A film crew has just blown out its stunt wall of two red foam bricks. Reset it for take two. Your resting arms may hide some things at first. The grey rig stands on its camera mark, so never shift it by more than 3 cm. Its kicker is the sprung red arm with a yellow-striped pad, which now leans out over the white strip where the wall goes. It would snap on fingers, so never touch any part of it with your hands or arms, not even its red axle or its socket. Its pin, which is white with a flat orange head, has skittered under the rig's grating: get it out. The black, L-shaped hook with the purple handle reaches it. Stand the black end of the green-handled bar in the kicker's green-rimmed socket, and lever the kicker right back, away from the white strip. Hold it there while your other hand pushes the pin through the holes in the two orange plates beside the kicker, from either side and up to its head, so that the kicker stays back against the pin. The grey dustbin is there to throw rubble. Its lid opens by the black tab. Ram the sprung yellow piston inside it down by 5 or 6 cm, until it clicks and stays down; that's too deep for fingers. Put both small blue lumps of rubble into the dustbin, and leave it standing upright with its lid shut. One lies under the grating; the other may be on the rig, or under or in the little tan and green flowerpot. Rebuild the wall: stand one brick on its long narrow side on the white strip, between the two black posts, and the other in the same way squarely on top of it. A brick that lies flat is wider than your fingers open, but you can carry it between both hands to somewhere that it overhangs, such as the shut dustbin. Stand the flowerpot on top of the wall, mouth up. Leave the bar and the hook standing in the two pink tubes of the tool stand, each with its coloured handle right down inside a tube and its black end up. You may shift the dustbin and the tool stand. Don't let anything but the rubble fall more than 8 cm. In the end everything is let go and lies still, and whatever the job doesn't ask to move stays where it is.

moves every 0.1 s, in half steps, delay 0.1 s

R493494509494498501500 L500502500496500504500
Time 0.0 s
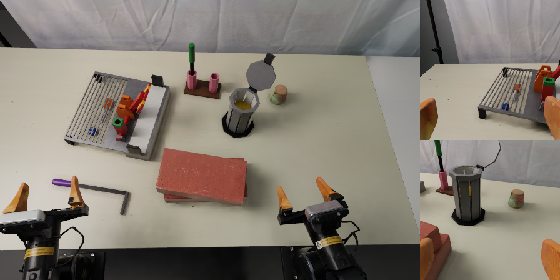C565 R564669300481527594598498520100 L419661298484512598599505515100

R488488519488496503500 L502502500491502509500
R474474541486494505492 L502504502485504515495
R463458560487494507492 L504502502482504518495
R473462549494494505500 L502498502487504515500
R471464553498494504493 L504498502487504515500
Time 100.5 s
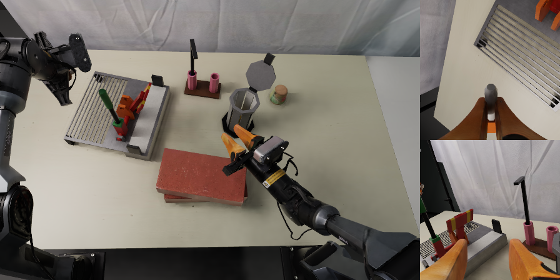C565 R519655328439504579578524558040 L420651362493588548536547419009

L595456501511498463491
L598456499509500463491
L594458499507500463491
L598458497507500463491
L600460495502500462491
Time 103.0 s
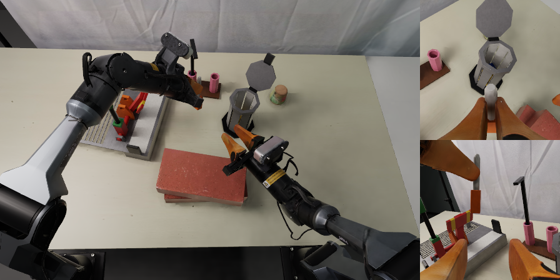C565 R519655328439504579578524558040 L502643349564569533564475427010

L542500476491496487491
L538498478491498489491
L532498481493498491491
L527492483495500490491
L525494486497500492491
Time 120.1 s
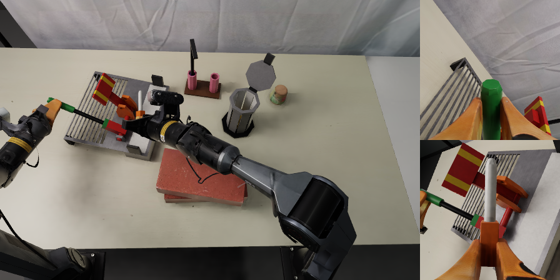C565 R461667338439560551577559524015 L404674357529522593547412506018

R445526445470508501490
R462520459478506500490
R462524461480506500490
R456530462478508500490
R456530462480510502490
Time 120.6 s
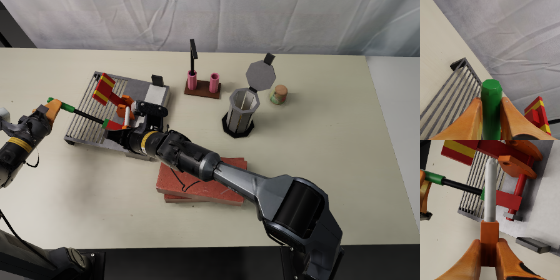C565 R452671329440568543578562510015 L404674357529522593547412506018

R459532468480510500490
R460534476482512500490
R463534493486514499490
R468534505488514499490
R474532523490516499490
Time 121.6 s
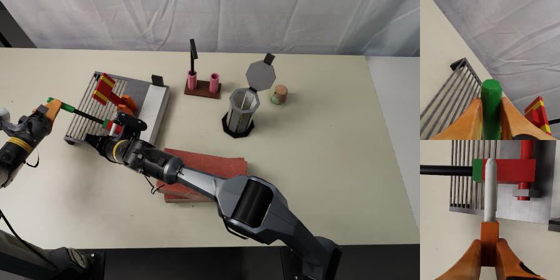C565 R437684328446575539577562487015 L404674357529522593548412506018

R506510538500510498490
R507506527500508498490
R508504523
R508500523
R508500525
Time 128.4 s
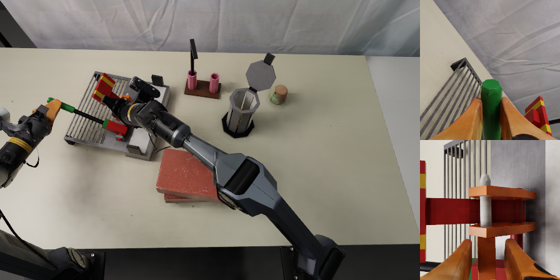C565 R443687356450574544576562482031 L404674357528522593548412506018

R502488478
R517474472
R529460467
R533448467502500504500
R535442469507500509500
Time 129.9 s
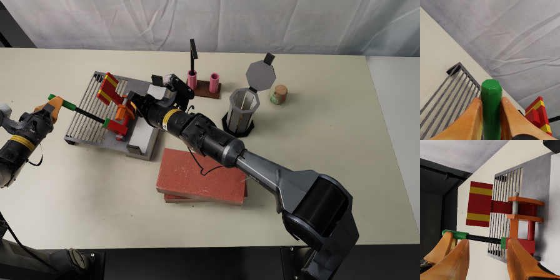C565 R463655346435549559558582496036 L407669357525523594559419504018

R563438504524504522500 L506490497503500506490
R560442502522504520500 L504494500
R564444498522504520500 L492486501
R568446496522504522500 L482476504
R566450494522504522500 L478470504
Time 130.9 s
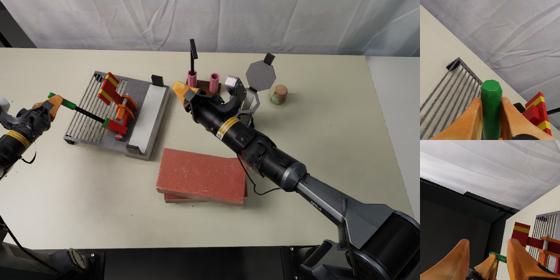C565 R489632343430510571533592520037 L405667357529527592560420505019

R534488495509504509500 L443436509509494505490
R518494498507502505500 L460444506507500505490
R508498501 L466450505506500503490
R507502505 L470454503506498501490
R507502505 L466450505511488493490
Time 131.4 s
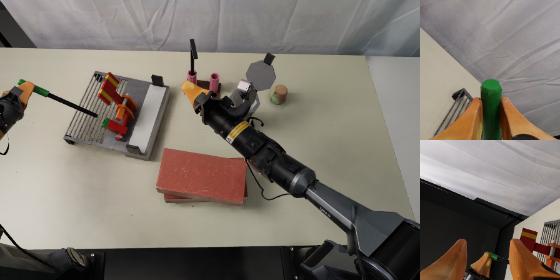C565 R493629342430503572529593524040 L392657360521523595558419507018

R506504503 L463446508515480489490
R504504504 L467436507517476484490
R502504504 L471426507520474482490
L490422505520476482490
L509422505520480482490
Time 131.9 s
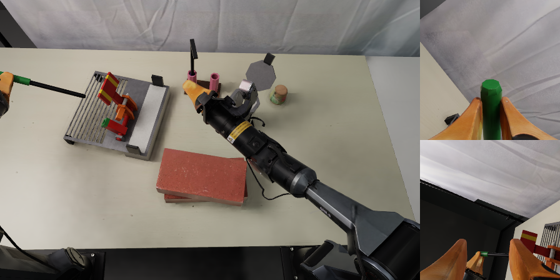C565 R494629342431502572529592525040 L383649362505514599546412510018

L533426505520486482490
L547430504518490482490
L564434502518496480490
L576438499518498478490
L588446496516502478490
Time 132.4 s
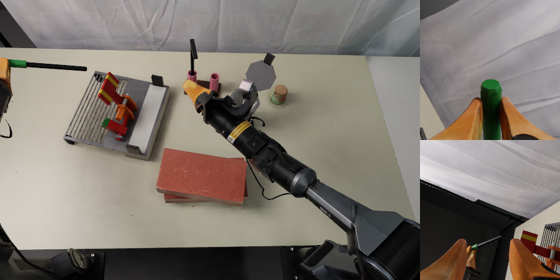C565 R494629342431502572529592525040 L388638364494505600530405506018

L594452493514506479490
L590458491512508483490
L591464489510510483490
L595470487508512481490
L599474485508514481490
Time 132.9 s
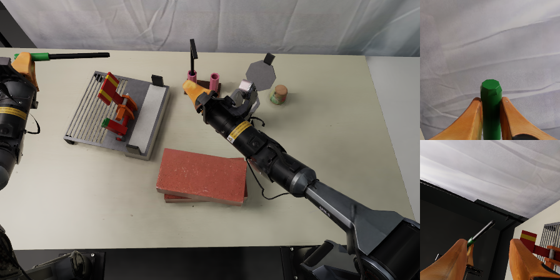C565 R494630342431502572529592525040 L402633364495501600514401501018

L571474485509510489490
L569480483507510487490
L579482480507512485490
L594486479506516483490
L569484483507512491490
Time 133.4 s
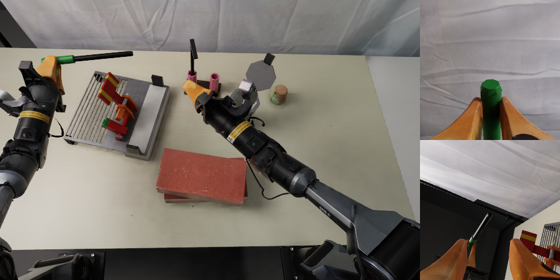C565 R494630342431502572529592525040 L419634361501501600496400501018

L567488482505512489490
L574492479505514485490
L586496476502516482490
L566492480505512487490
L556492481505510489490
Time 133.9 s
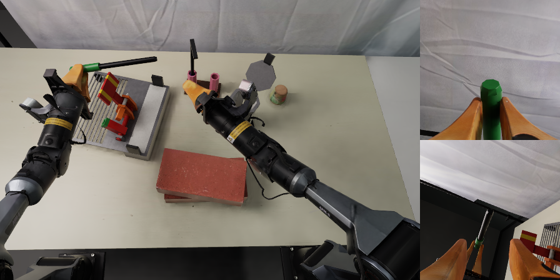C565 R494630342431502572529592525040 L433637359509503600483402505018

L550494481505510491490
L550492481505510491490
L545488484507508493490
L539482484509508493490
L527478487510506497490
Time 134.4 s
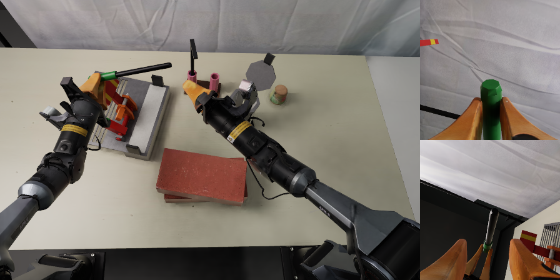C565 R494630342431502572529592525040 L442642356513507599473404510018

L523478490510506499490
L523480490510506499490
L523482490510506499490
L523482490510506499490
L523482490508506497490
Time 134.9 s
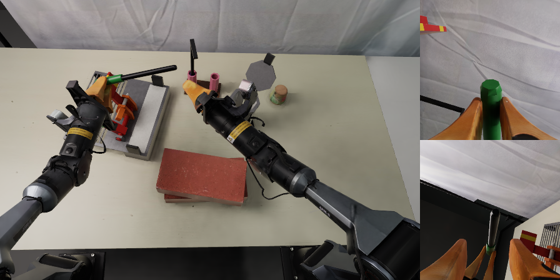C565 R494630342431502572529592525040 L445643355515507599470405511018

L521482492508504499490
L516480495510504501490
L512478495510504503490
L510478495511504505490
L510478495511504505490
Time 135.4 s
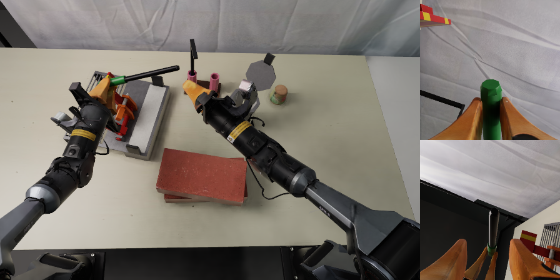C565 R494630342431502572529592525040 L447644355515507599467406512018

L510478495511504505490
L508480497508504503490
L506484497506502503490
L506490497
L504490498
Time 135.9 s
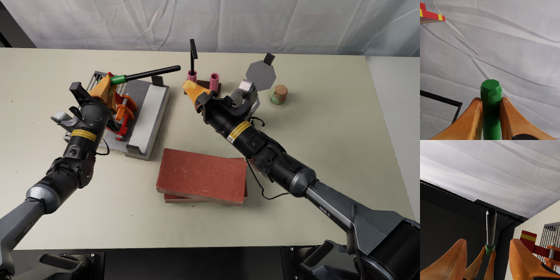C565 R494630342431502572529592525040 L448642354516505599469406510018

L500494498
hold
hold
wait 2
R489500511
R480500522
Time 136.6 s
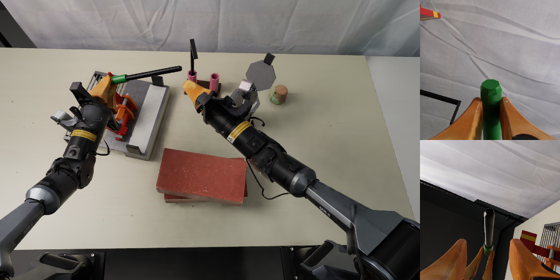C565 R494630343431502572529592525040 L448641354516504599469405509018

R471496531
R467490531500502500500
R474492523
R478494518
R479496516
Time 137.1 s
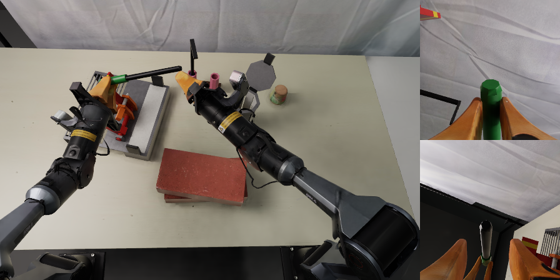C565 R490630349432502573529592525040 L448641354516504599469405509018

R479496514
R483496510
R485498509
R485496509
R483496510
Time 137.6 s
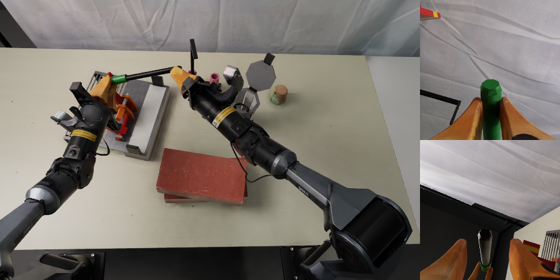C565 R487630352432503573530592524040 L448641354516504599469405509018

R483496510
R486496505
R490496501
R494496499500498500460
R494496499500498500460
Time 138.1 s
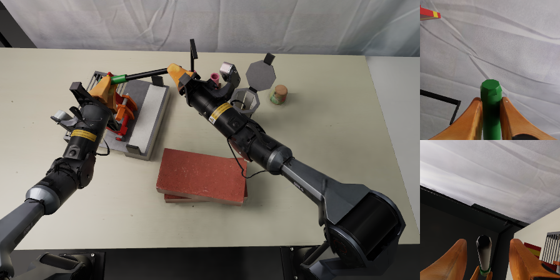C565 R485630353432503573530592524033 L448641354516504599469405509018

R494496497500498500475
R494498497500500500489
R494498499500500500489
R496498498500500498489
hold
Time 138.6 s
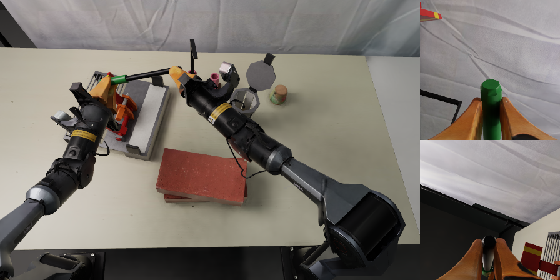C565 R485630353432502573530592525012 L448641354516504599470405509018

hold
hold
hold
L502498500500500500522
L502498500500500500522
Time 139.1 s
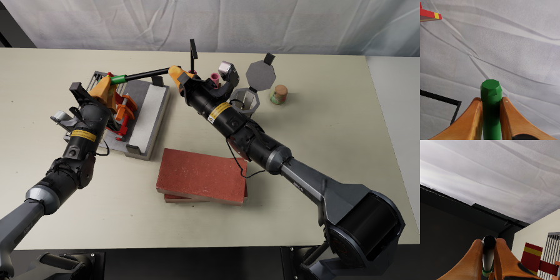C565 R485630353432503573530592525012 L448641354516504599469405509020

L502498500500502500517
R502494502
R504492502 L500504502
R504492502 L500504502
R504492502 L500504500
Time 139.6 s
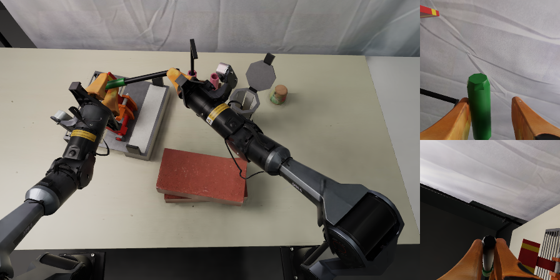C565 R484631353431505573531592524012 L448640354517503599468406508039

R504494502 L500506500
R502494502 L500504500
R502494502 L498504500
R502496500 L498504500
L498504500
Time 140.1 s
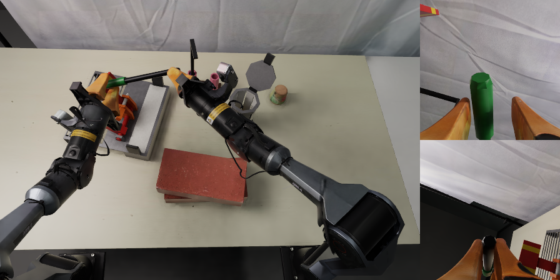C565 R484631353432504573531592524012 L449640354517503598469405508039

L498502500
L498502500
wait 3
L496500484
L493500467
L489502443
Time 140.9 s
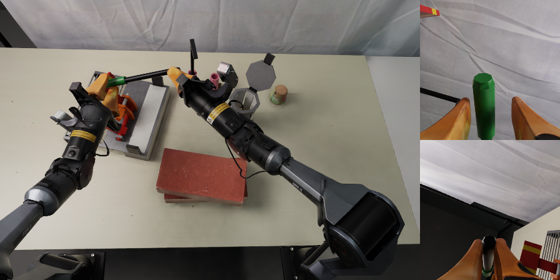C565 R484630353432503573530592524013 L448640353517503598469405508039

L487504429
R507504513500502496490 L490504435
R512508525499506490490 L493506444
R525512550498512482490 L510508483492502501500
R533518567497516472490 L528512515484504500500
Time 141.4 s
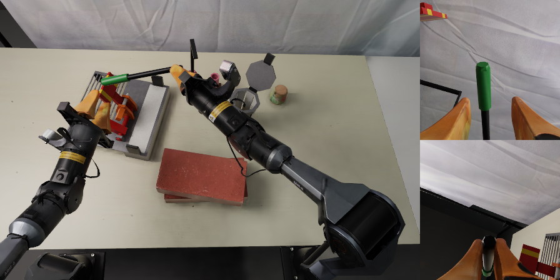C565 R486630354433504574531592524013 L445639342517502599469405508039

R525522556498512474490 L526510522486504499500
R528520558497512472490 L540514536482508498500
R530514561499512472490 L551520549476510498500
R532510565499512470490 L557524553474512496500
R535500569501514468490 L565528552472512497500
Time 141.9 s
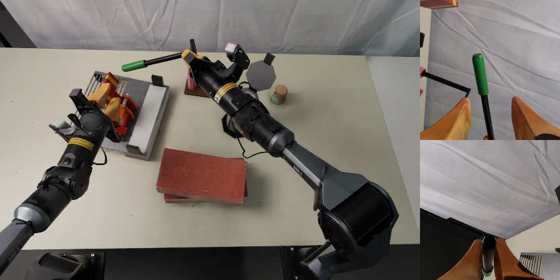C565 R493631368442514580547586519013 L452641348521514597468408520039

R537494571503514466490 L569532552470512497500
R534492565503512468490 L567530546472512499500
R536482563503512468490 L555528533476510498500
R538474563505512465490 L546526524480508500500
R538470561507510465490 L542522520482508500500
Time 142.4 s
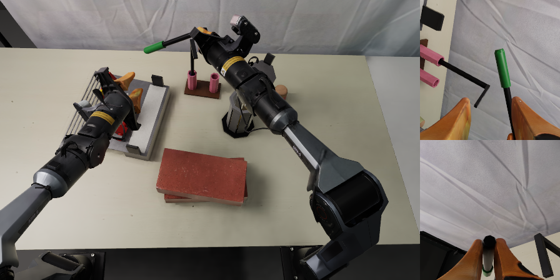C565 R500627382453521586563576516013 L463646358527531591468414539039

R538462559509510463490 L529516511488506501500
R535456555509508463490 L518512504494504501500
R528462546505506467490 L512508501
R528462538505506465490 L512506499
R526460536506506461490 L512506499
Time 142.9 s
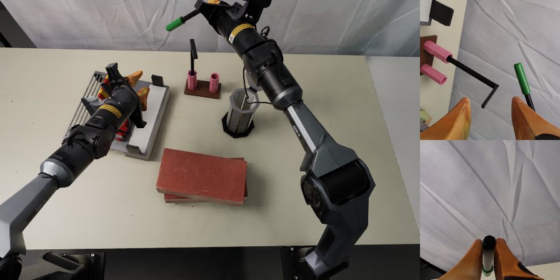C565 R507618393462523590578560517013 L466648360529536589468416544039

R523470528504504459490 L512506499
R520482522502502460490 L508504501
R515502515498500460490 L504502502
R511516511494500462490
R507534507490498463490
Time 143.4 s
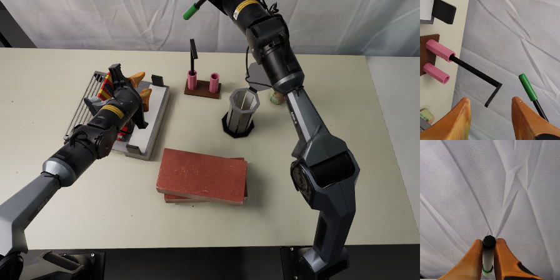C565 R511609399469526592590540519013 L467649360530537588470416545039

R505546506486496461490
R502566502482492458490
R500582498478490458490
R499596492474488460490
R499596490473490464490
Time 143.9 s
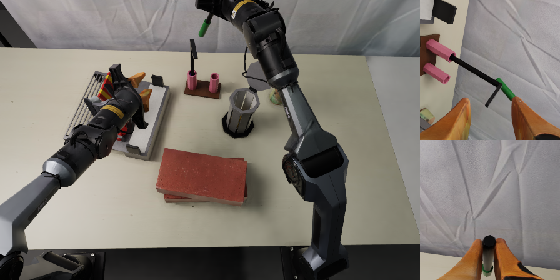C565 R512620399474542587596516521013 L467649360530537588470416545039

R499578490477492472490
R499570490480492478490
R497558490482492482490
R497550488485494485490
R497548490487494487490
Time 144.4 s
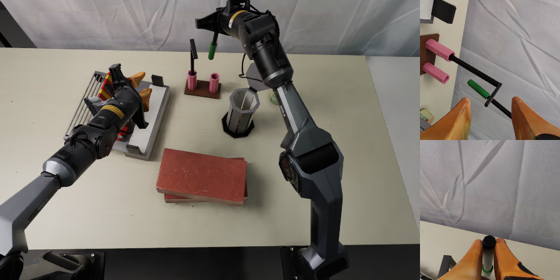C565 R513632398477556580597504525013 L467649360530536588469416545039

R497540492489496489490
R497534492491496491490
R497532492491496493490
R495534492491496493490
R495530492493498495490
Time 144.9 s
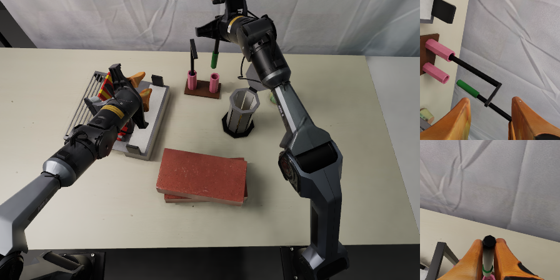C565 R513638397479561576596501526013 L468649360530536588469416545039

R497526494495498494490
R495518494498498496490
R493504495
R493496495
R495492494
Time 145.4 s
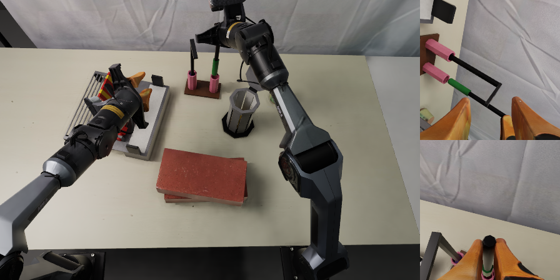C565 R513643396479564574596500527013 L468649360530536588469416545039

R496494496
R496496496
hold
hold
hold
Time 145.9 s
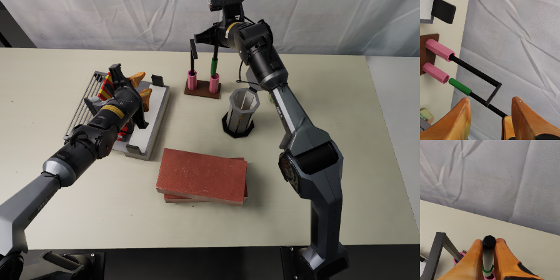C565 R513643396479564574596500527013 L468649360530536588469416545039

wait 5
R504506500500500498490
R506512497498500496490
R506512497
R502510500
R502516500
R502520502
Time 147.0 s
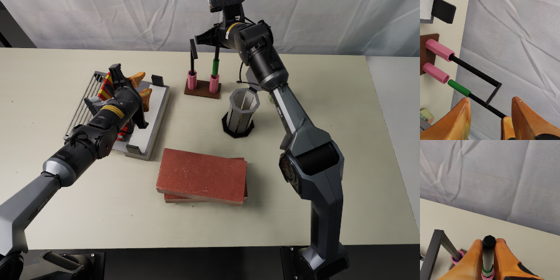C565 R513643395480564574596498528013 L468649360530536588469416545039

R500524502
R500524504
R500518502
R498516502
R498520502
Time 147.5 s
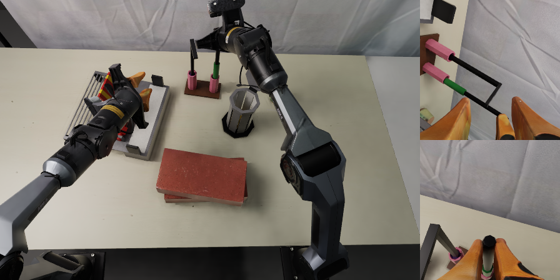C565 R513646395480565574596497528013 L468649360530536588469416545039

R498518502
R500516502
R500512502
R500510500
R502510500
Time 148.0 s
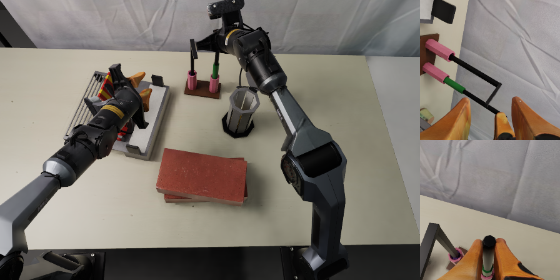C565 R513648395480564574596498528013 L468649360530536588469416545039

R502510500
R500508500
R500506500
R500504500
hold
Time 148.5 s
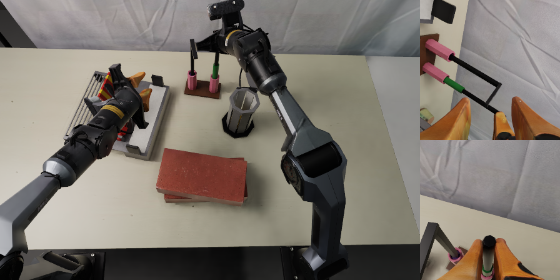C565 R513648395480564574596498528013 L468649360530536588469416545039

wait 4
R500518500
R500532500
R500544502
R498546502
R498544500
R498542500
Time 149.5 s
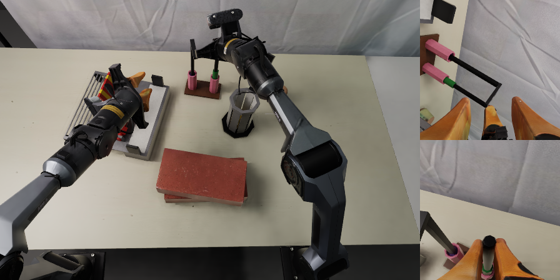C565 R513657395480565573596498528013 L468649360530536588469416545039

R498538500 L511506489492502499500
R498534500 L522512478484506498500
R498518502504498500523 L532524457472510497493
R498504502504498500523 L537532442461514494493
R503484486504498500516 L528536433459518490491
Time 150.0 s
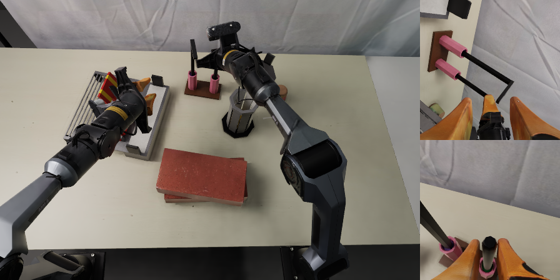C565 R514665395480565573596498527018 L470651358532542585471419551036

R507470469 L523538429459524488494
R513456451500500502500 L514540432460524484491
R516446440498502504500 L498544436460524482493
R518450434491506509500 L484554441460524480490
R522460432481508514500 L479562444462524478493
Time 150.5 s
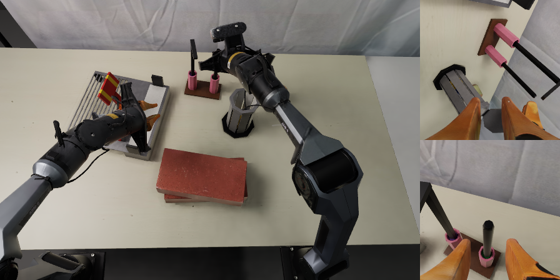C565 R516657387480564574596498527034 L474661344548562562474442577019

R527476427472512521494 L479570448463526475492
R533486425466514523494 L483578449463528475494
R527496449475510516500 L492552463474520480500
R531504449473510517500 L500546460476522480500
R537510440468512521500 L502550456474524476500
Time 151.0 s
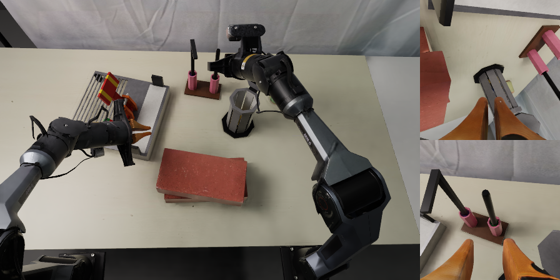C565 R521650374477572565597514518028 L469674336563567540480464591008

R546518431462514524492 L505556449471528475500
R547520427460514526492 L511554445471530475500
R545530427460512526493 L514536453478524478491
R543538428460512526500 L512520461482518482491
R538544430460510526495 L510506475489510487500
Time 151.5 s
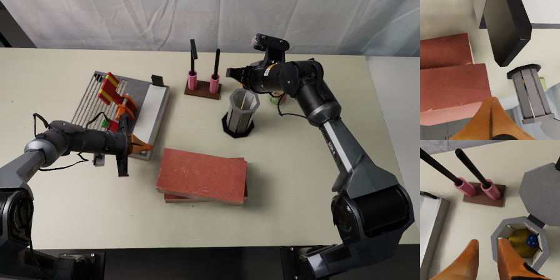C565 R531653361471582549595532501019 L469685328576563517493482598000

R536548430460510526500 L506500483493504491500
R521534450472506519500 L505496489495502492500
R517536448474506521500 L503496490495502492500
R519542444472508523500 L503494490495502492500
R514534453478506518500 L503494492497502492500
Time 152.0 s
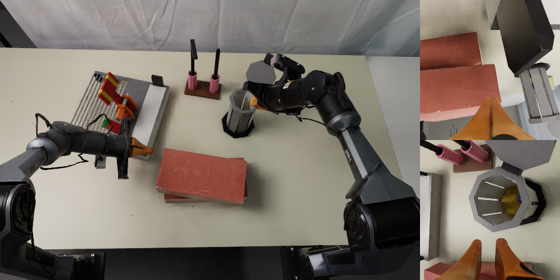C565 R538661349462586533588545485015 L470686327578562513496485599000

R511538447476506520495 L503494494
R510542441474508523495 L504498496
R509538447476506520500 L502498498
R507540443476508520500 L502500498
R506544439476508522500
